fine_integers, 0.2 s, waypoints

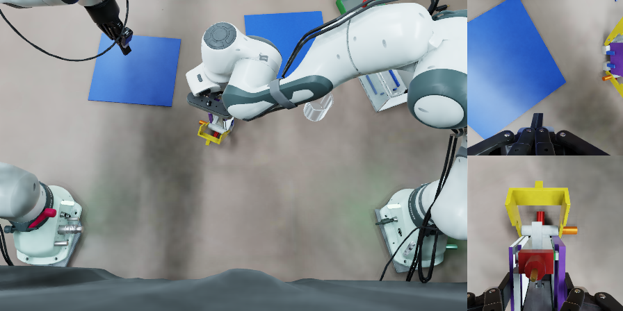R 301 25 98, 0 -2 -100, 41 91 -1, 61. L 425 299 194, -26 -21 -94, -55 -77 33, 0. Camera -172 1 1146, 29 0 -96, 1 -100 1
30148,2470,9790,6597,30655,-259,6057,42537,29905,19364,26960,-8843,-2692,0

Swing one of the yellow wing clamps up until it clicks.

30667,2937,10988,4279,31144,-58,2049,43475,25409,16883,25409,-9536,-3098,10
